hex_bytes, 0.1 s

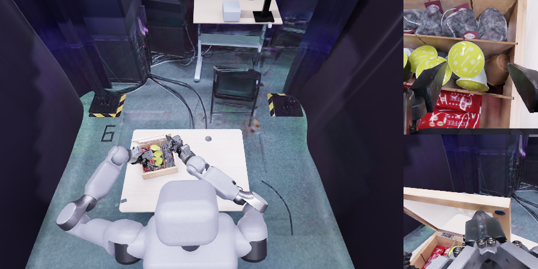R -201 1150 744, -60 24 76, 78 0 62, 2. L -276 1308 654, 51 81 29, 35 11 -93, 67. Camera 1415, 1 84 55, 100 -1 0

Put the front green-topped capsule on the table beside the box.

800800800800800800FAD8037E78117D280882D393
